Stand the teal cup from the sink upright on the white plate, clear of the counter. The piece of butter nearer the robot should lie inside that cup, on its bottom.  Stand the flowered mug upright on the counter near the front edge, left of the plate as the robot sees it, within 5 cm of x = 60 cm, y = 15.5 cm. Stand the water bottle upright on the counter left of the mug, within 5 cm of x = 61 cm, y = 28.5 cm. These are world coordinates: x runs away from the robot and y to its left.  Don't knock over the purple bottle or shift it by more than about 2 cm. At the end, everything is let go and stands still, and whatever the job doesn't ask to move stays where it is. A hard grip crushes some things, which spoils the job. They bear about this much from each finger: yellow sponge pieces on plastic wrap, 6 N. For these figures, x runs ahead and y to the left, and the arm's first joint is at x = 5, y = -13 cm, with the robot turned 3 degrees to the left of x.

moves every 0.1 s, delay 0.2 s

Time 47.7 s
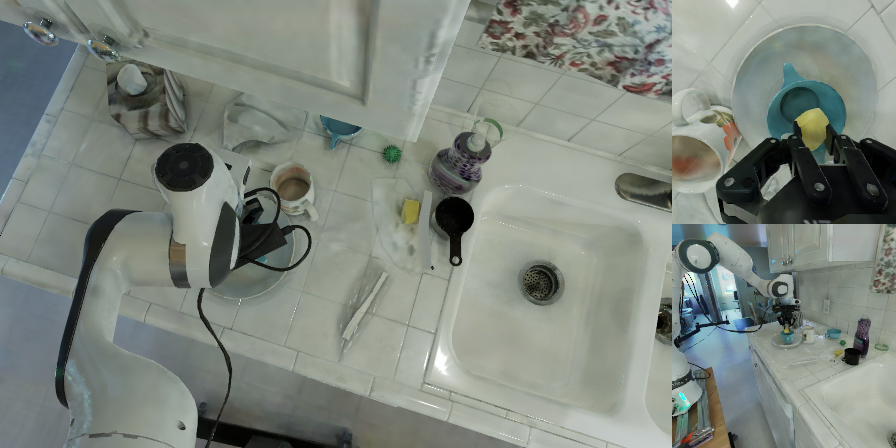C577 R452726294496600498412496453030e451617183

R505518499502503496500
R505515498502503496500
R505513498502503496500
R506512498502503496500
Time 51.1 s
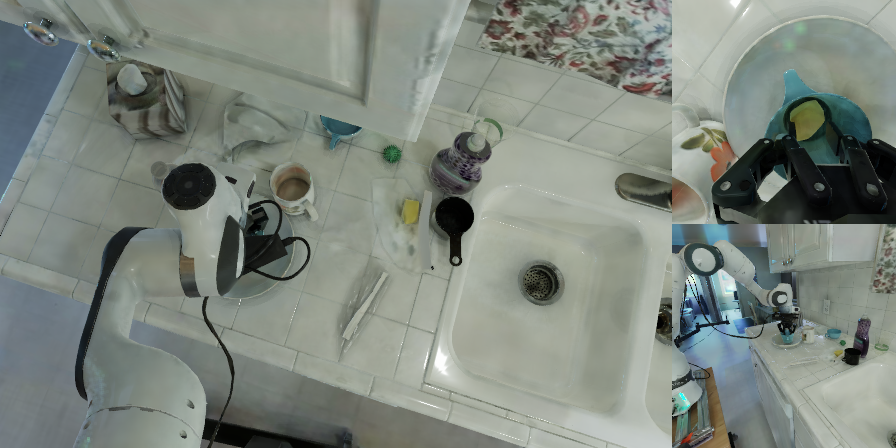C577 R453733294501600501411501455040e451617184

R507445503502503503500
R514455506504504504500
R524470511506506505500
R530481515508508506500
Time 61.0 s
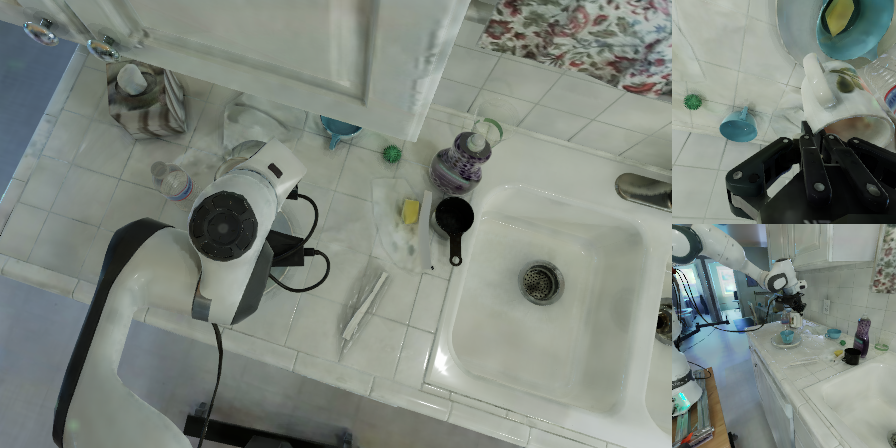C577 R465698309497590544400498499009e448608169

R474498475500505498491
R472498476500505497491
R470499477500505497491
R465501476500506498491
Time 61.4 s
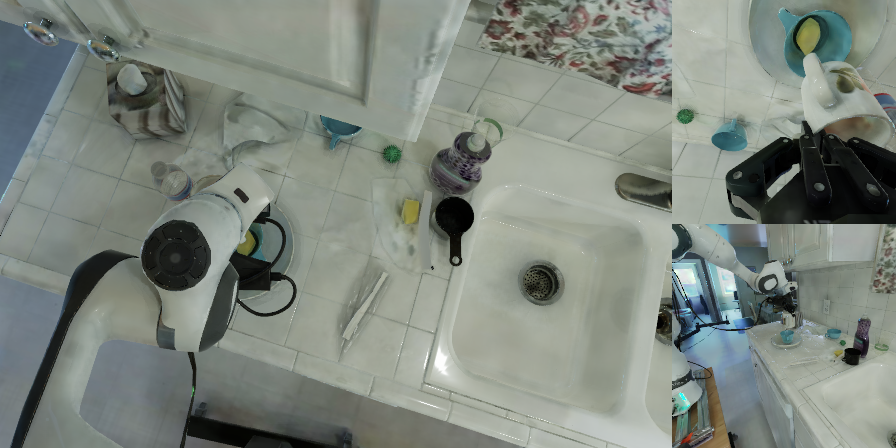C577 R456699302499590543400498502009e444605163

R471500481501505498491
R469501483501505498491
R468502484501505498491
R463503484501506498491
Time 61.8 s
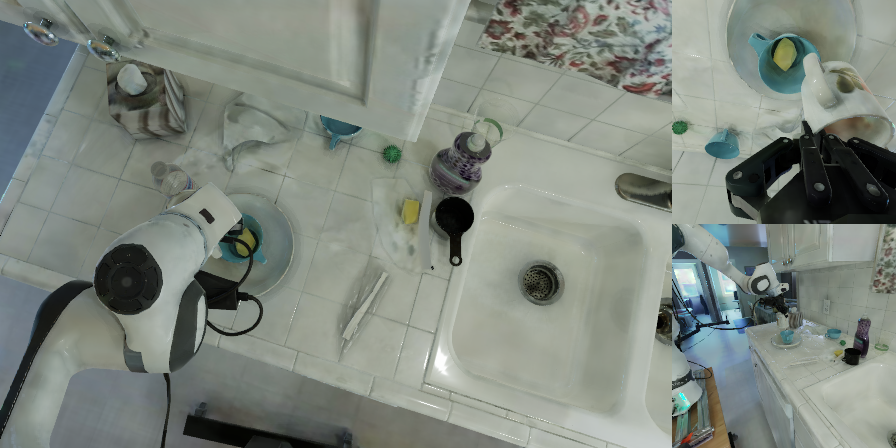C577 R445701296501590543400499506009e440603158

R470502488501505498491
R468503490501505499491
R467504492501505499491
R462506492501505499491
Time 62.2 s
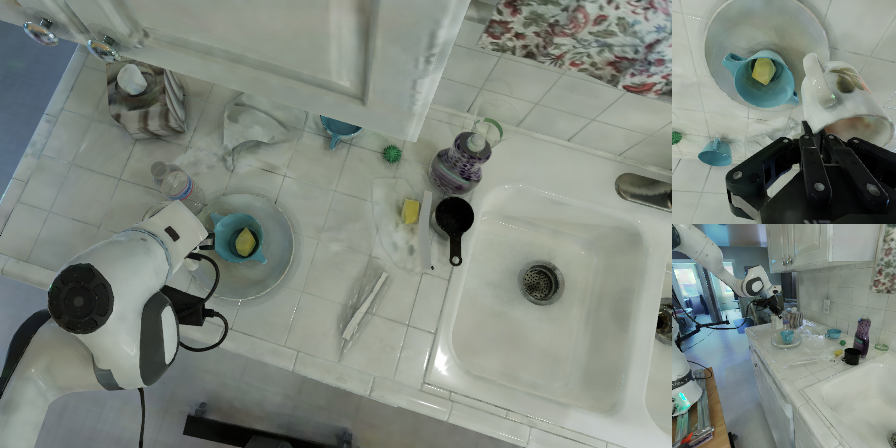C577 R435703292503591542400499510009e438602156

R469504495502504499491
R467506497502505499491
R467507498502505498491
R466509499502505498491
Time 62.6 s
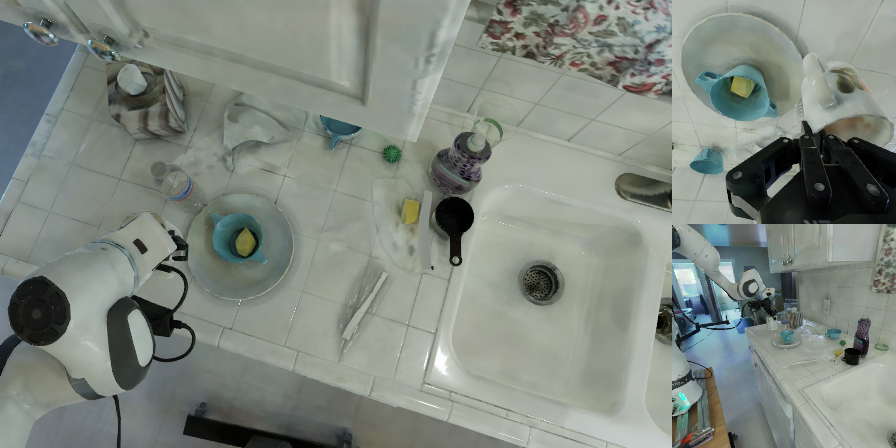C577 R425706288505591542401499513009e436602155

R464516501501505499491
R467522503501504500491
R477519506501503500491
R486522509
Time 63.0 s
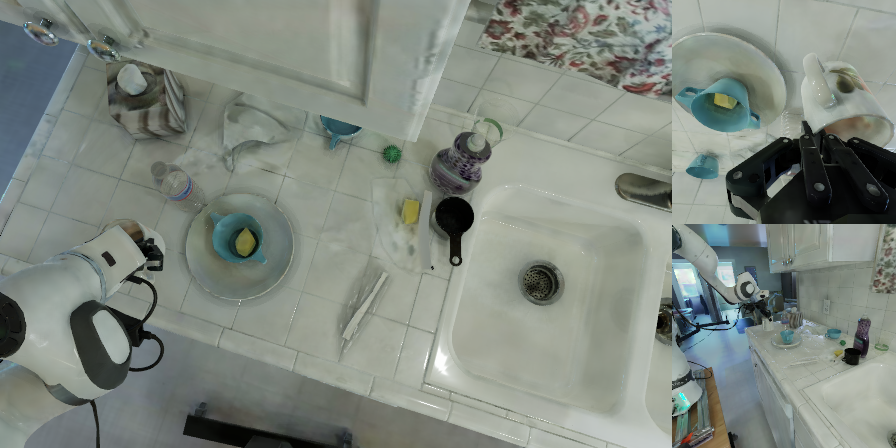C577 R415711285508590542402500517009e435602157

R493522510
R496522511
R496520510
R497516510
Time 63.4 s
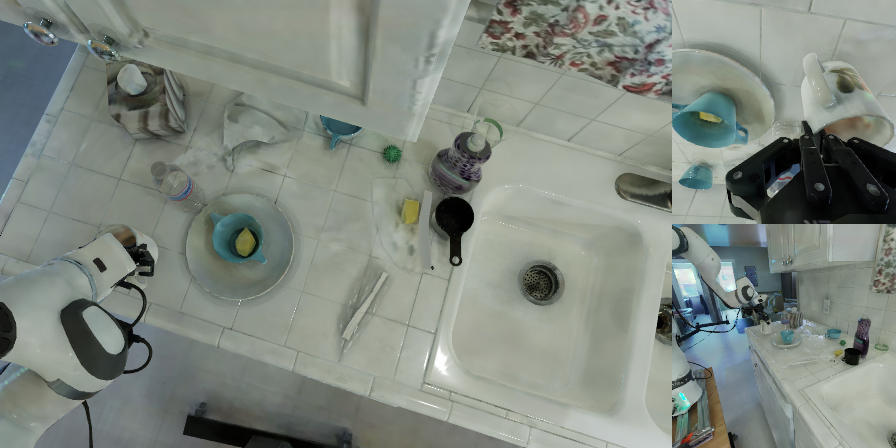C577 R411718285508591542402500518009e436604161

R498513510
R499510511
R500508511
R500507511
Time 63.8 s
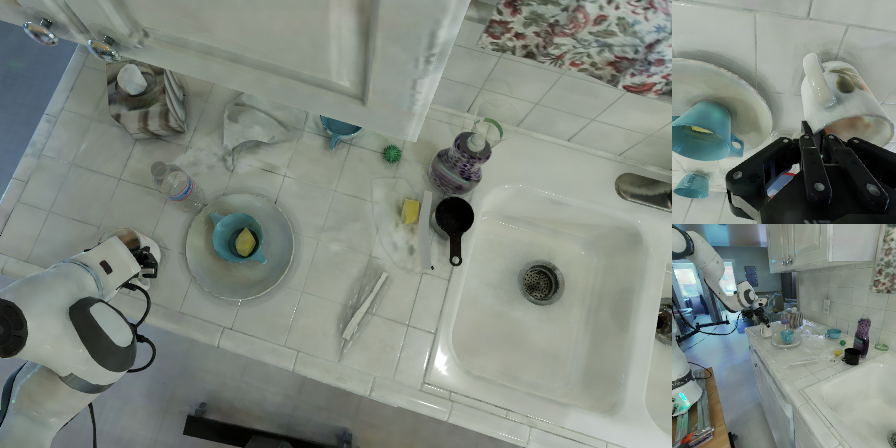C577 R410723285508591541402500518009e437605164

R500506511
R499505511
R499505511
R499503511
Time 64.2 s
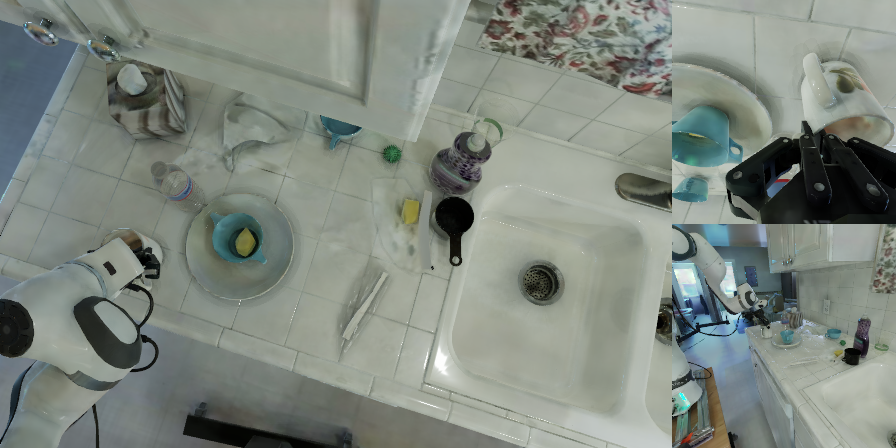C577 R410725285508591541402500518009e437605166

R500502511
R500502510
R500502510
R500502510
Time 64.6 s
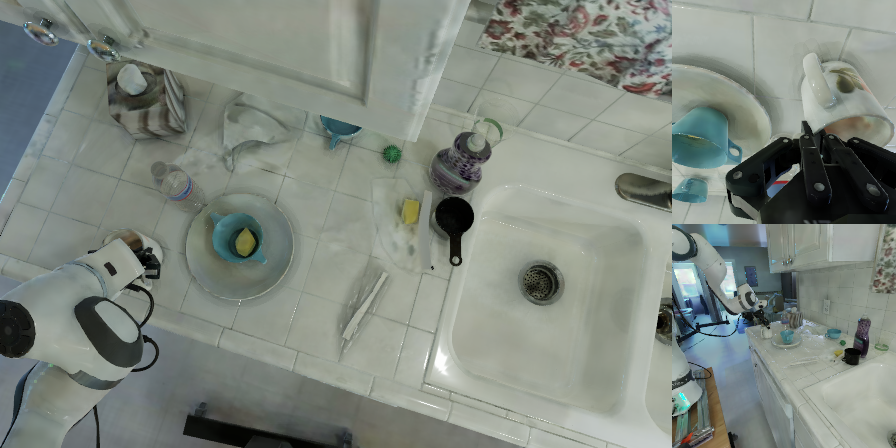C577 R410725285508590542402500519009e437606166

R500502510
R500502510
R500502508
R500502506
R500502503
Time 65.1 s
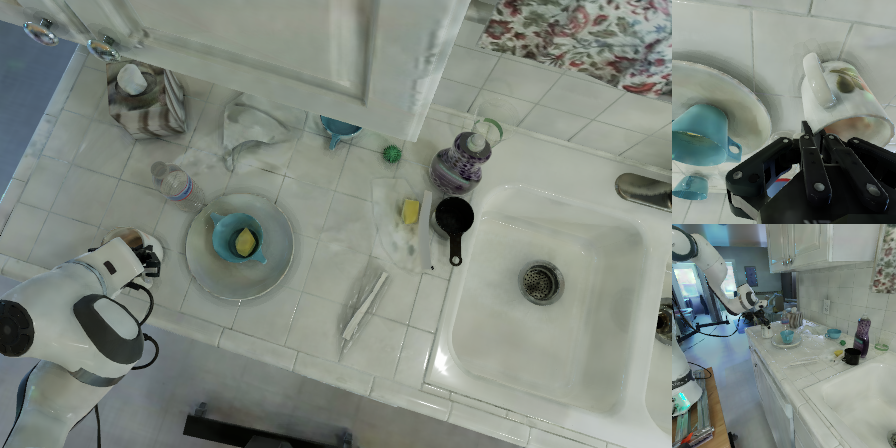C577 R410725287508590543402500519009e437606167

R500502500
R500502498
R500502497
R500502497
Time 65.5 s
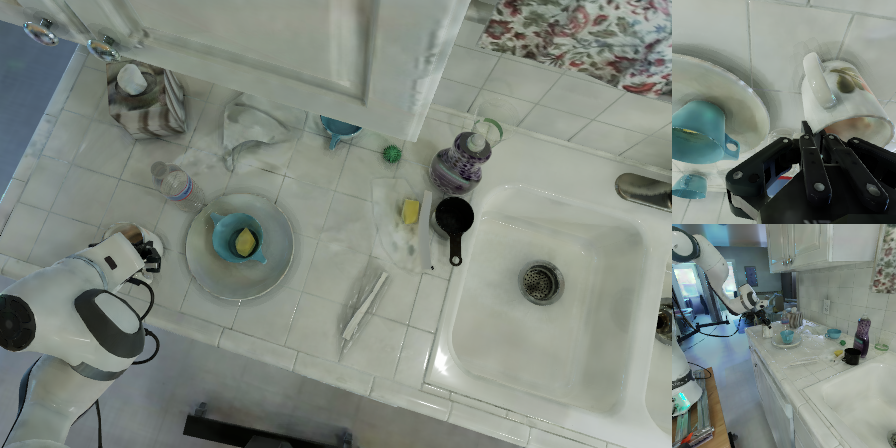C577 R410725288508590543402500519009e437606168

R500502497
R500502497
R500502497
R500502497
R500502497
R500502497499501500530
R500502497499501500530
R500501497499501500529
R501498499500500500520
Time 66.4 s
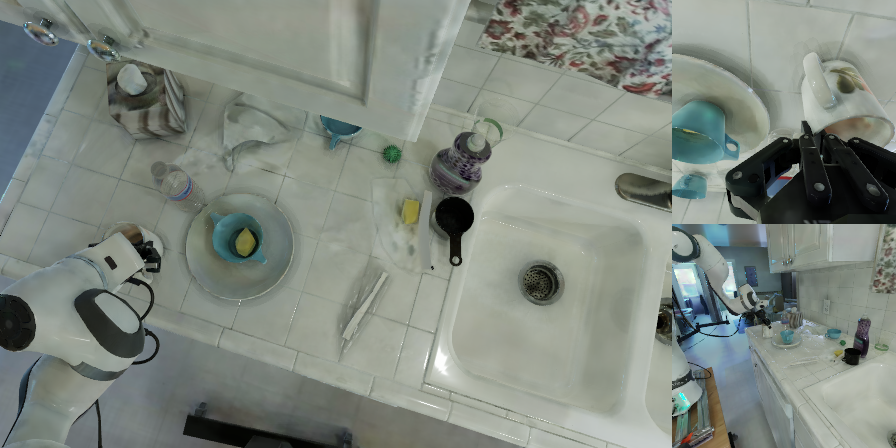C577 R410726288508590543402500519018e437607169

R502495501501500500511
R502494501
R502494501
R502494501
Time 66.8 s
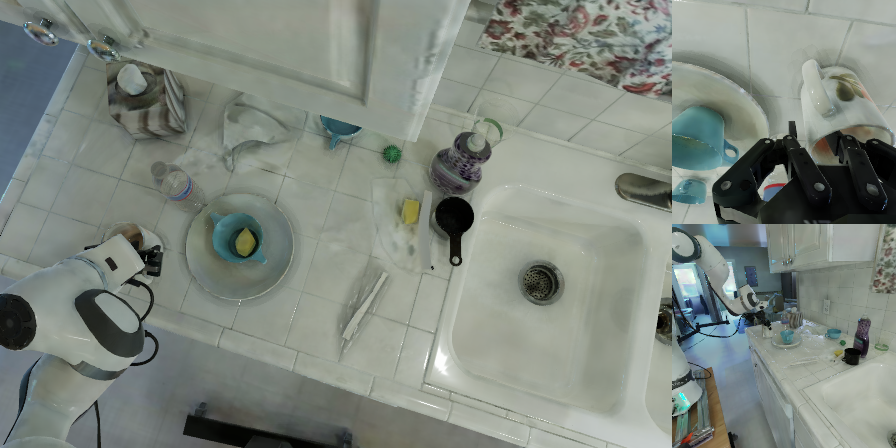C577 R410727287508590542402500519039e437607169

R502495501
R502496500
R502498500
hold
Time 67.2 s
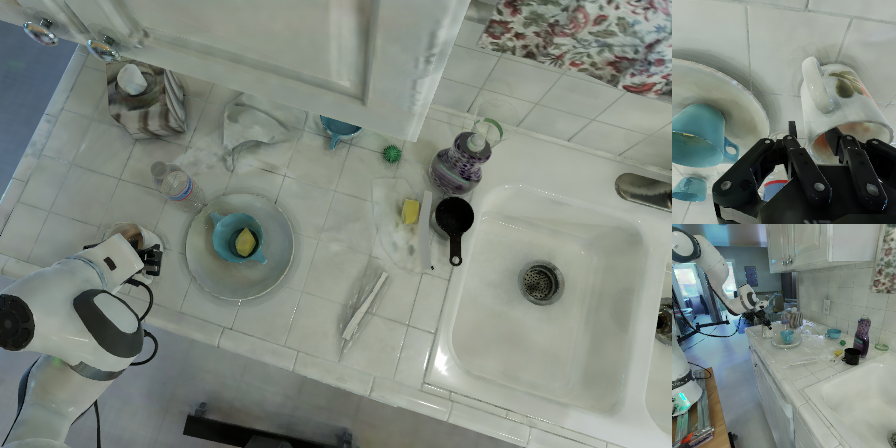C577 R410726288509590543402500519039e437607169

R501501499
R500501498
R500501498
R499501498
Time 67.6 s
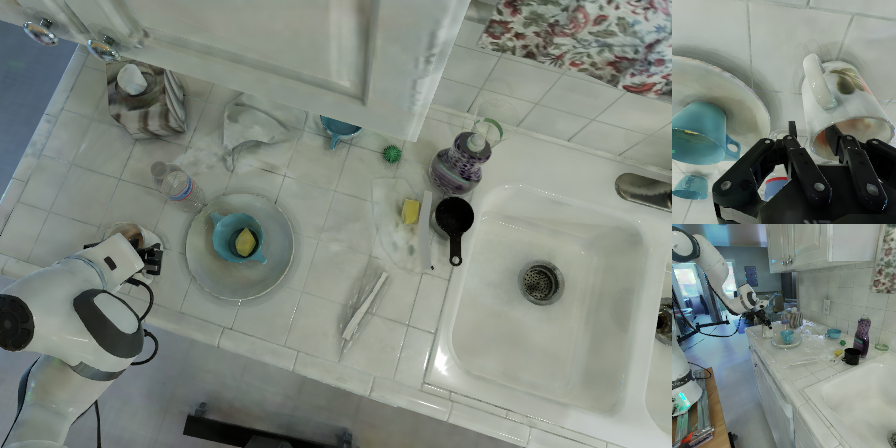C577 R410726288509590543402500520039e437606168

hold
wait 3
R499482498499497500500
R498464495499494500500
R500454497498492500500
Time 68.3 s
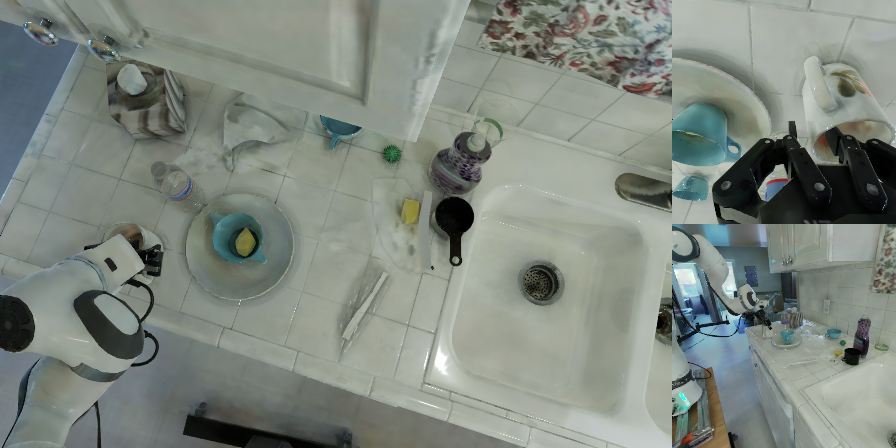C577 R410725287508590543402500520039e437606166

R505451498498491498500
R509457504497491498519
R512463511497491498519
R517464526496489498516
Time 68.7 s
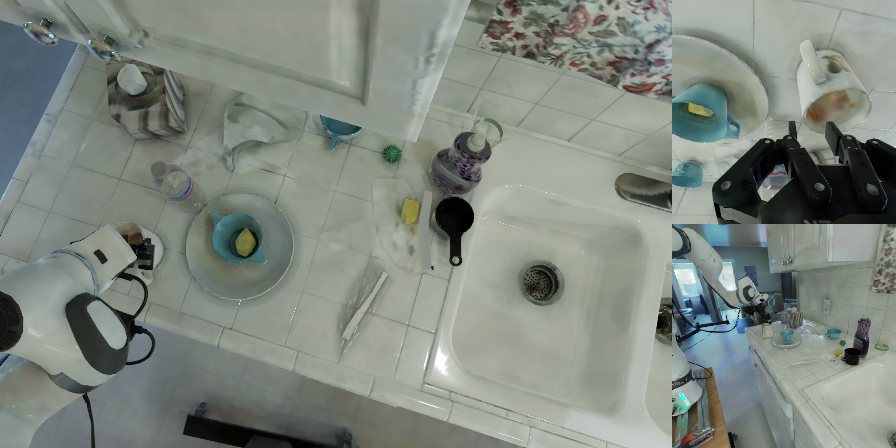C577 R411710288504590543401499512046e436603160

R520462538496488499508
R523460548496487500500
R523460554496487500500
R522462557495486501500
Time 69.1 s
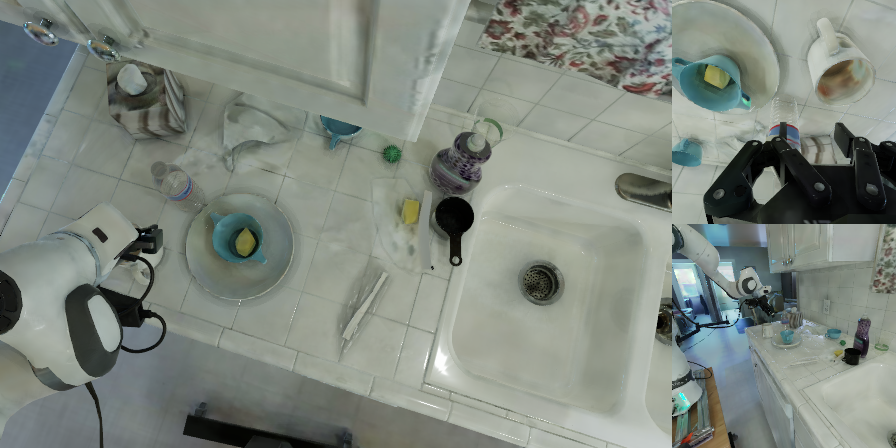C577 R417699294502591542400501503058e436603158

R521464559495486501500
R513478546495490502500
R506491534496493502500
R499502521497496502500
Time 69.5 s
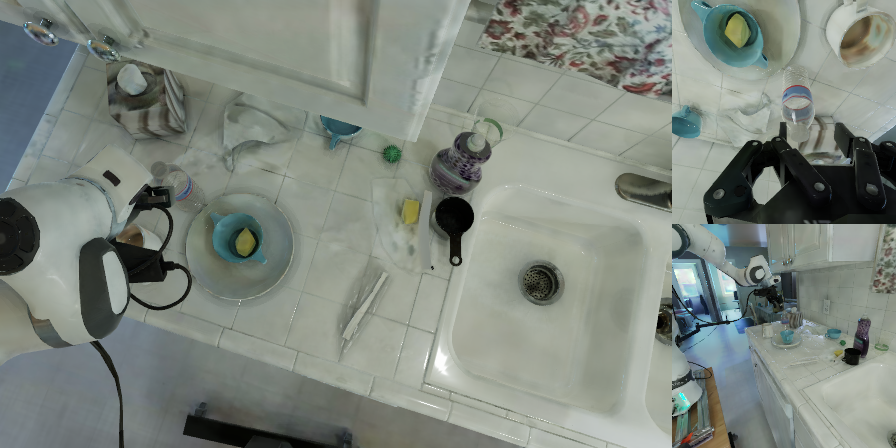C577 R425686306499592540400502492058e439605164

R496506514498497502500
R496505510498497501500
R496503508498498501500
R496502507
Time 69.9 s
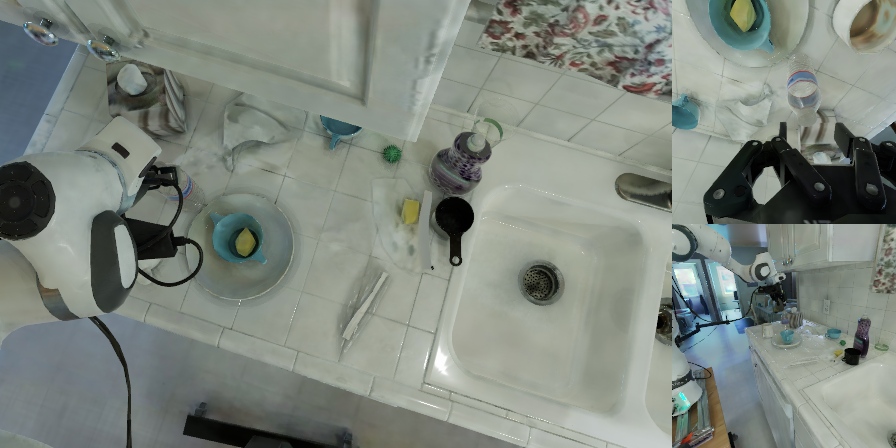C577 R425686310497592538401501490058e441606168

R497502505
R498502503
hold
hold
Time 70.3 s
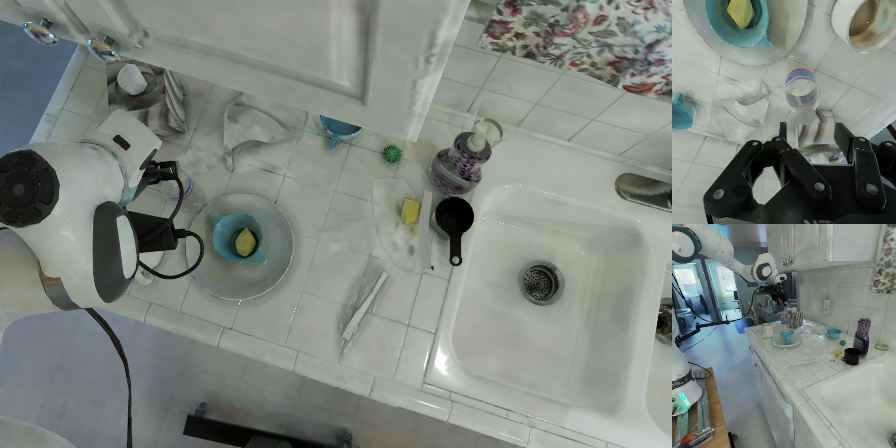C577 R424687312496593537401500489058e441607170

hold
R501499498
R501499498
R501499498
R501499498
R502499498
R502499498
R502499498
R501499498
R500499498
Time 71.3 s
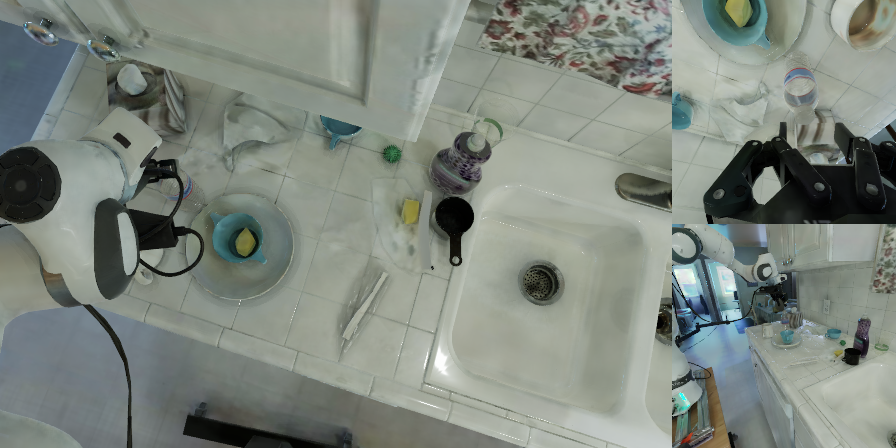C577 R424687312495593537401500489058e441608171

hold
hold
hold
R501501499
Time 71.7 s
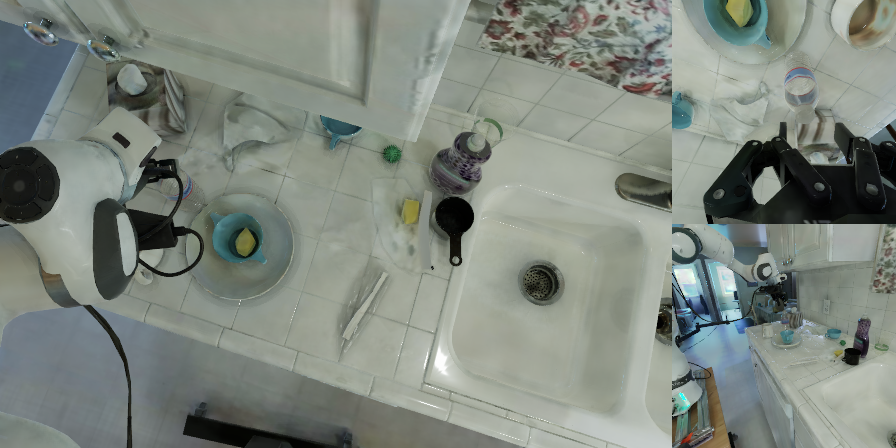C577 R424686312496593537401500489058e441608171

R501501499
R499513503
R498521507
R497523509
R497524514
R498523517
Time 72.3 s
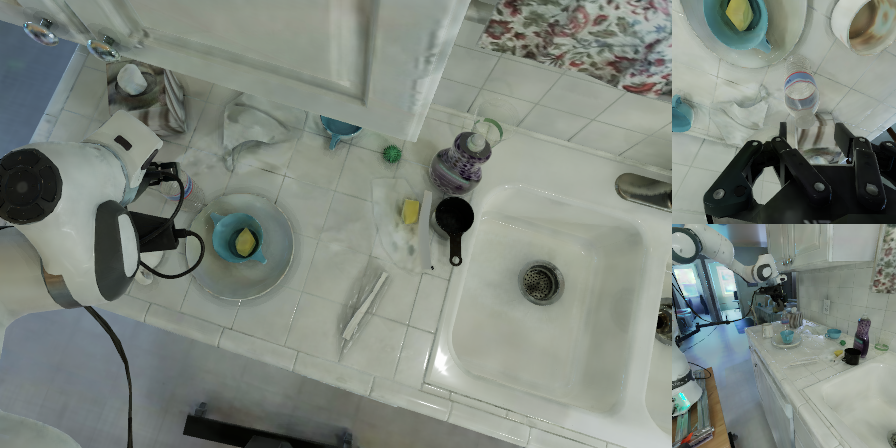C577 R424689311496593535401500488058e441608171

R499521518
R500519517
R500515516
R499512515
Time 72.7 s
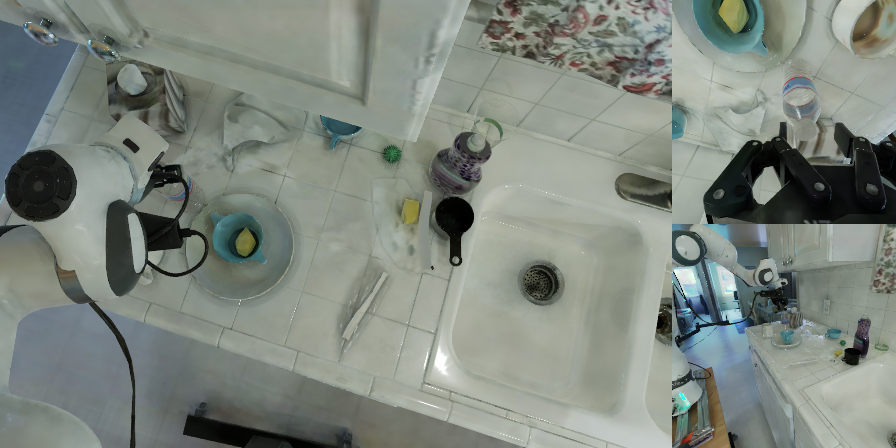C577 R424695312495594535401499488058e442609174

R499510515503501499500
R499510516503501499500
R499509515503501500500
R500509515503501500500
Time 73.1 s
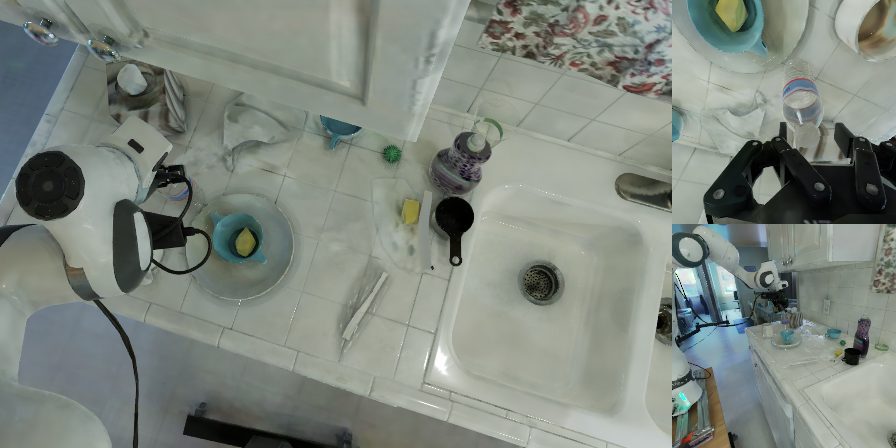C577 R423698313495594535401499487058e442610176

R500508515503502500500
R500506514503501499500
R500504514503501499500
R499503513503501499500
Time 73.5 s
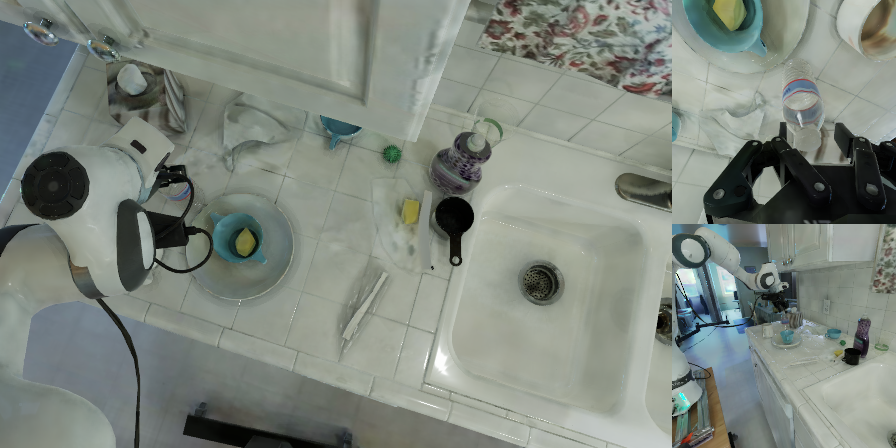C577 R424700314495594535401499487058e442611177

R499503513503502500500
R499503513503502500500
R500503512
R500502509
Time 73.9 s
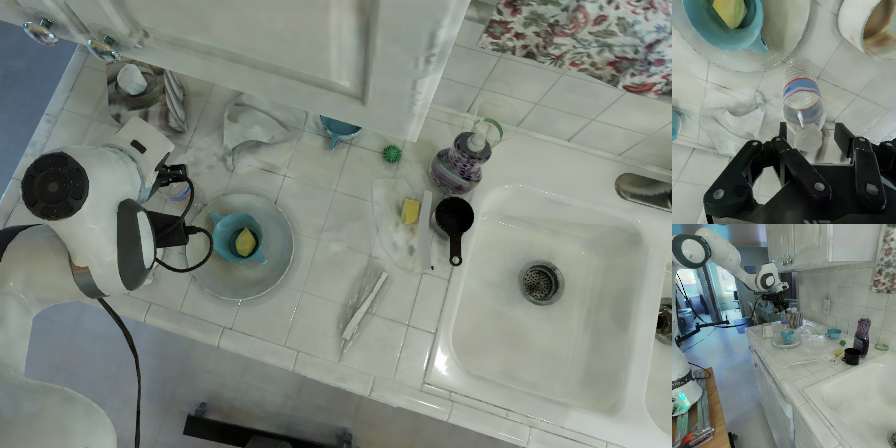C577 R423700315495593536401500488058e442612178

R500500506
R499499503
R499498501
R499498499
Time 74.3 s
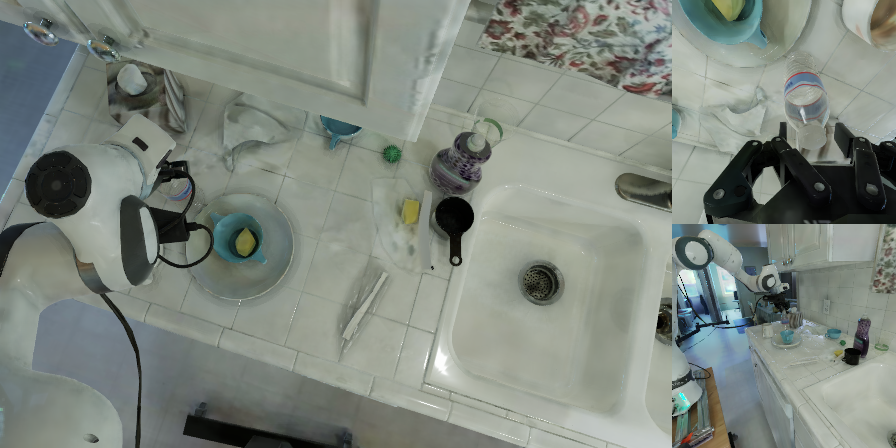C577 R424701317496593537401500489058e443612179

R500499498
R500500498
R500500498
R500500498
